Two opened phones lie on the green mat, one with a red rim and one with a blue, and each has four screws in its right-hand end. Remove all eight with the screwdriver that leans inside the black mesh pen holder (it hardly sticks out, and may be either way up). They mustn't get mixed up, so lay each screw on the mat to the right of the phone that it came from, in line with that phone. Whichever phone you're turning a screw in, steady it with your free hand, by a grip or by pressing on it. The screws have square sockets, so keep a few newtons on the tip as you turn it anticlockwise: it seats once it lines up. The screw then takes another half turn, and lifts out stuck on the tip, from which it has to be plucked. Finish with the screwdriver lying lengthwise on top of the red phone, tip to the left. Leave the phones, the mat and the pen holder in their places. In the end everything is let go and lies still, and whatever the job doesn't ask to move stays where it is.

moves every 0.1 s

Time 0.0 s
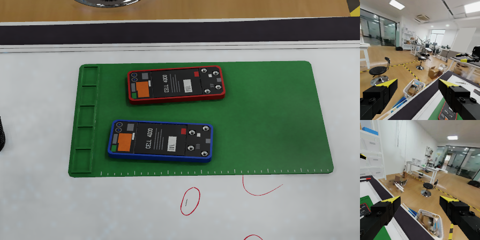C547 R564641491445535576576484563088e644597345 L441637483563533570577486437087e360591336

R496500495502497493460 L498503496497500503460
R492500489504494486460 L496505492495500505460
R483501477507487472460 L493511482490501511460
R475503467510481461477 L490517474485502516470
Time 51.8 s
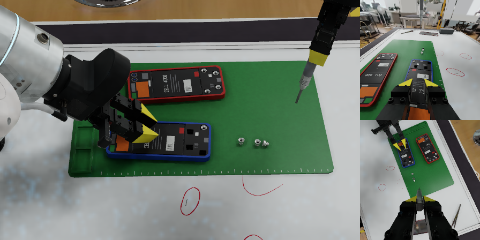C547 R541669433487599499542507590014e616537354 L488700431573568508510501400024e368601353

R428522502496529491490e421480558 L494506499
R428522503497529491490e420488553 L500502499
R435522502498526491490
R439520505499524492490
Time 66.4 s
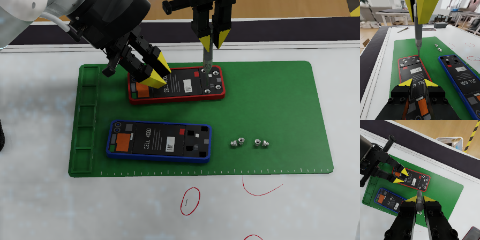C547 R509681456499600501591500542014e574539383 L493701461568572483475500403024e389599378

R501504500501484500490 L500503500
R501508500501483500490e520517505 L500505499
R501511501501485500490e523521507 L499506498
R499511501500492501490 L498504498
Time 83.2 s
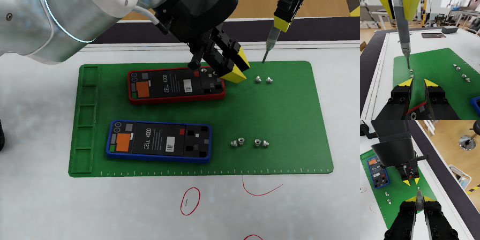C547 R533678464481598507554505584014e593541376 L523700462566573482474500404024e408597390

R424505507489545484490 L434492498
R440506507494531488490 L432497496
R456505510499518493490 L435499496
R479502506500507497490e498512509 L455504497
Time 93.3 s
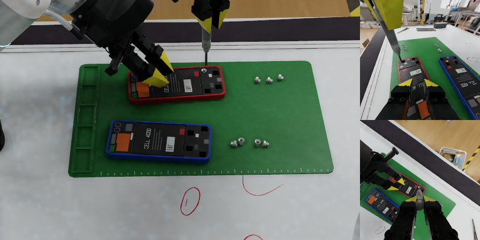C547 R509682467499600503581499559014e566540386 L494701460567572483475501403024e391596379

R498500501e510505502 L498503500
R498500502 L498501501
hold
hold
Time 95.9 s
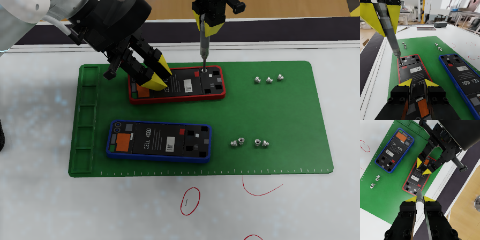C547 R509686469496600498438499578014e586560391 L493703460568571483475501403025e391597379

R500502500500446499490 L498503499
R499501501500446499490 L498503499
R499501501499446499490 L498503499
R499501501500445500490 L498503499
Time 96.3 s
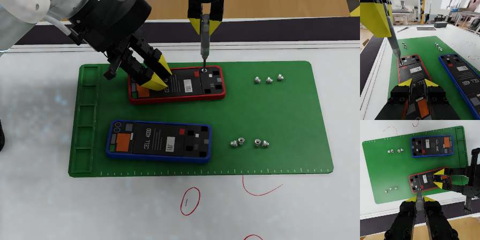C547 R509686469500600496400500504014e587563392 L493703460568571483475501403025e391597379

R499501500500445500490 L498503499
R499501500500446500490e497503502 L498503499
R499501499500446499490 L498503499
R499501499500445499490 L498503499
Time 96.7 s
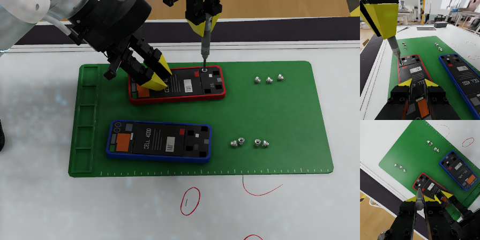C547 R508686469503600497431500427014e587565392 L493703460568571483475501403025e391597379

R499501499500445500490 L498503499
R499501498500446500490 L498503499
R500501497500447500490 L498503498
R500501497500447500490 L498503498
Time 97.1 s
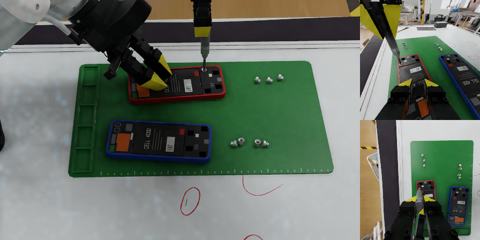C547 R508686470504600500509500400014e589567392 L493703461568571483475501403025e391597379

R500500498500465500490 L498503498
R501499498500481500490 L498503498
R500495498500491500490 L499502499
R500491499 L499502499
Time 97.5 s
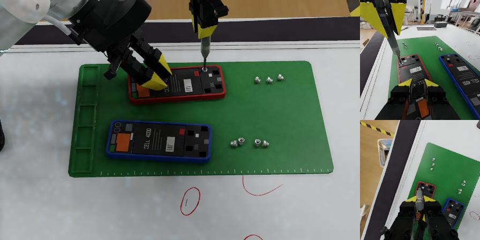C547 R508685469504600501535500406014e591567392 L493703461568571483475501403025e391597379

R500486500500501500490 L500496499
R500484500501503500490 L501491500
R505488498501520504490e517500492 L505486500
R511493495501537507490e524501489 L509485501
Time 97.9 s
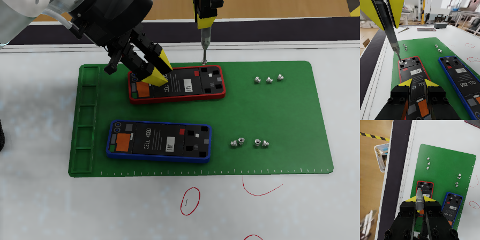C547 R509680469501600502513502401014e594566390 L494699461567572483475500403025e391595379

R521499494499547509490 L517490501
R525503492498553509490 L524496502
R526505491496554509490 L529499501
R525505489494553510490 L529500502
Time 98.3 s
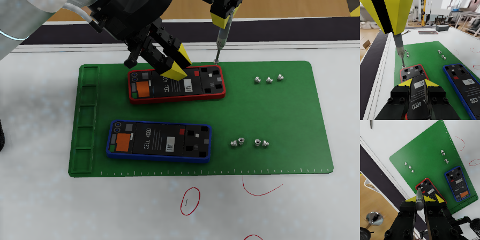C547 R516680467488599503437494423014e605566384 L502698462567572483475500403025e395595382

R525505489492553510490 L527501503
R526505489490553510490 L527501503
R524505489488552510490e519494483 L527501502
R524505489487552510490e517493483 L527501503
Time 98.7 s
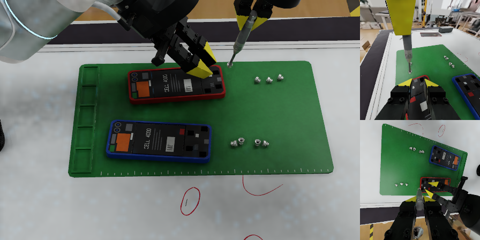C547 R525680465474596503404474496014e613566377 L513698463568572483475500403025e401596386

R522510489488542507490 L526502503
R517514489490531506490 L526503502
R508512493494516504490 L523509499
R503511495498503501490 L520515497
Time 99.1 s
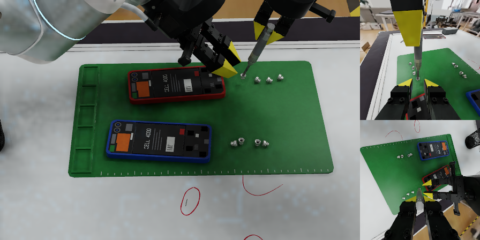C547 R530685462469595503411469535014e617566374 L523699464568571483475501403025e408597390

R500505499 L513516495
L509514495
L504508498
L501504499
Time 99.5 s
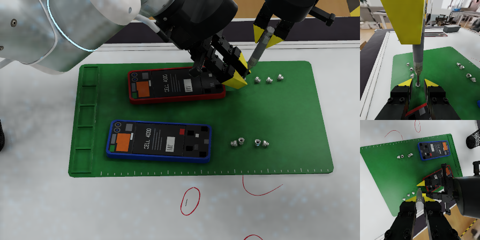C547 R530686462468595503411470535014e617566374 L526703463567572483475500403025e411599392

hold
hold
hold
hold
L501499500500500500475
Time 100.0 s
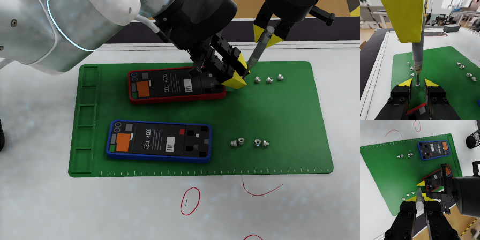C547 R530686462468595503411469534014e617566374 L526704463567572483475500403018e411599392

L501499499500500500475
L501500499500500500489
L501500499500500500493
R500497499 L501500499500500500493
R501495499 L501500499500500500494
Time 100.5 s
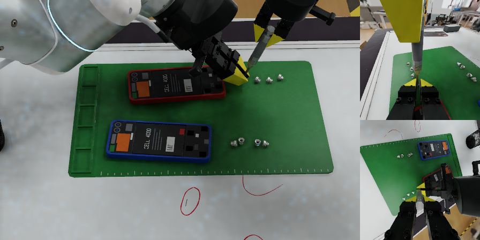C547 R531685462468595503411469535014e618566374 L526704463567572483475501403008e411599392

R503489499 L500501499
R504485498
R505487498502498504490 L500502500
R506491497503496507490 L500503500
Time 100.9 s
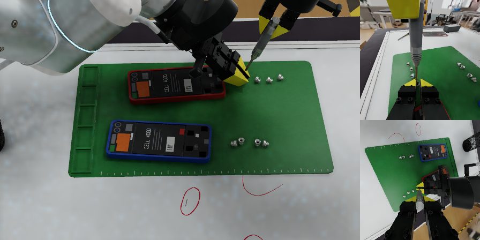C547 R532681462465594504411466531014e621566371 L526704462567572483475500403008e411599392

R508496496503497508490 L500502500500500500517
R510499497503498508490 L499501501500500500517
R509499496503497509490 L494495502500499500513
R509499496503497509490 L489489503
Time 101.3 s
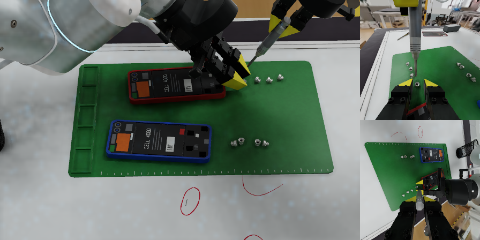C547 R535680461454588507415454524014e629574364 L525703462567572483475500403024e410598391

R504500497503498509490 L478476505
R498501497504498509490 L469465506
R481504498503499509490 L460454508501499499506
R469506499502500510490 L454448507501499498506
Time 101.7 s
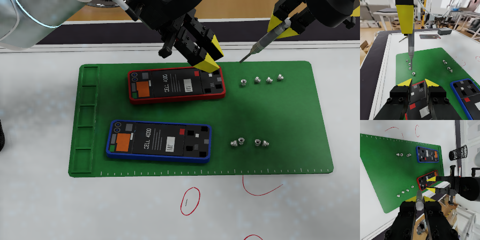C547 R532680462443581511421442520014e634585360 L512691462566573481474499403028e400593386

R460508498502499511490 L465458507
R459508499502500511490 L477471507
R464508500502500510490 L492486501
R469508500501499509490 L498494500
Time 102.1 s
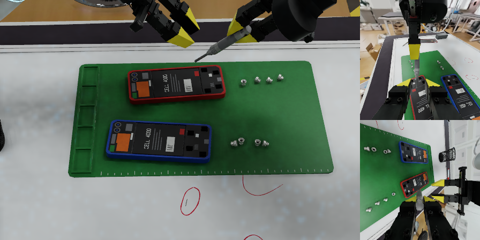C547 R516682462431571513431430517014e633599363 L504682464568572483475500403030e393589381

R483506500500500505490
R495503500
L498501501
L498501501
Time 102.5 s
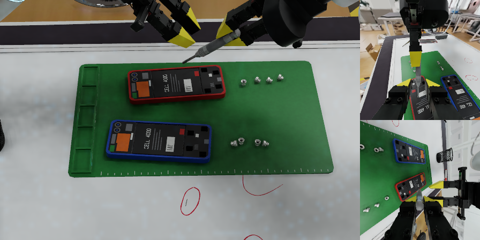C547 R513683462429569513433428517014e632603363 L504681464568572483475500403030e393589380

L498500501
L498500501
L498500501
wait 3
L505505498
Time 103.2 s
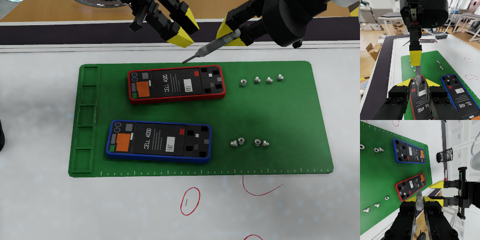C547 R513683462429569513433428517014e632603363 L504682464568572483476501403030e393589381

L510509496501501500500
L515514493
L518516492
L514512493
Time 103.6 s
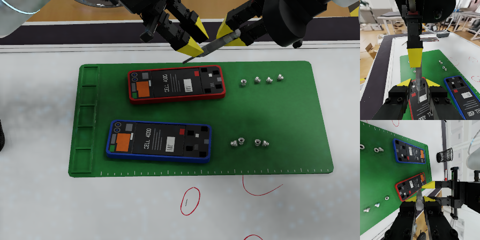C547 R513683462429569513433428517014e632603363 L508686463567572484475502403030e395591382

L509507495
L504503498500500500471
L502502499500500500471
L502501499500500500485
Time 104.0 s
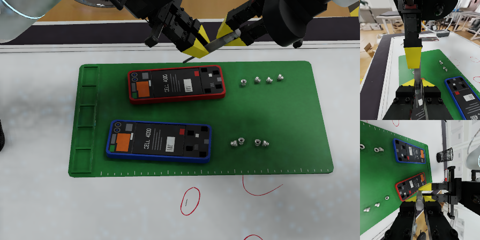C547 R514683462429569513433428517014e632603363 L509687462567572484475501403013e396591383

L502501499500501500488
L502501499500501500488
L502501499500500500488
L502500498
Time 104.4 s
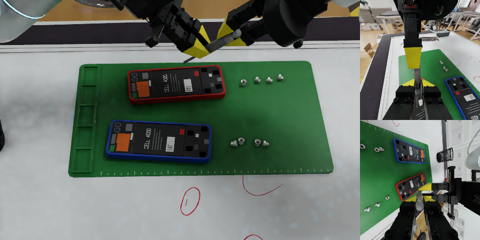C547 R514684462429569513433428517014e632603363 L510688462567572484475502403013e396591383

L501500498
hold
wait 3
R500499500500500500522
R500499500500500500522
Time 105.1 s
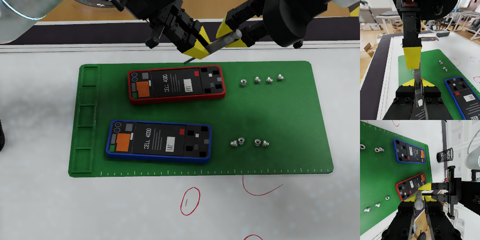C547 R514684462429569513433428517025e632603363 L510688461567572483474501403013e396591383

R504495500500500500517
R509492499 L499500503
R523481497 L499500503
R535472495 L499500502
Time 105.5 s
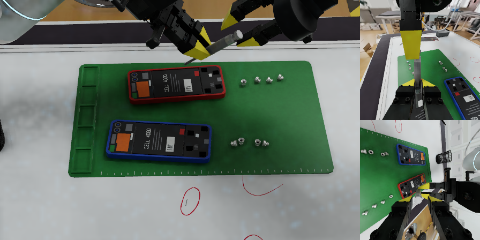C547 R519679460429570512432428517035e635600359 L510688461567572483474501403014e396590383

R550468497 L494504501499497509490
R559469497 L489507501499494517490
R565470498 L489507499501493522490
R567471499 L489508497501492525490
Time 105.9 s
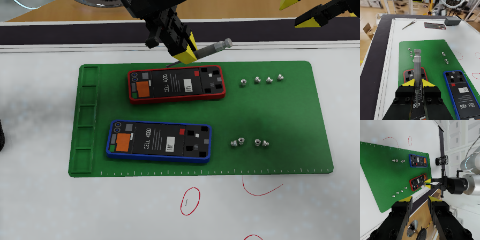C547 R541668458429569511433428516035e643592346 L503692462547587489487494401014e402580385

R550478501 L488508496502492525490
R534486502 L489507498503492525490
R515494501 L489507498504491525490
R507498501 L491507499505491524490
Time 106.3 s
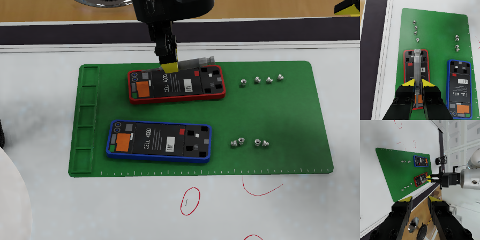C547 R552663458429569513433428517035e646589339 L495697461512599497506496400014e414566388

R503500501 L497509499504495516490
R502500500 L502512500502498509490
R502500500 L500514500501499504490
R502500501 L500514501
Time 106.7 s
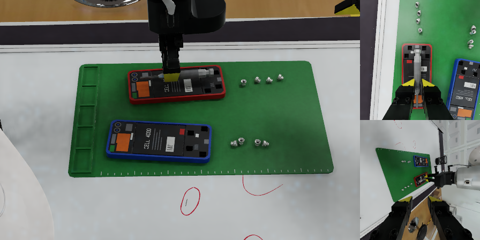C547 R552663458429569513433428517035e646589339 L495702461501600500509500400014e422563391

R502500500 L498510500
L497507500
L499502501500500500523
L499501501500500500523
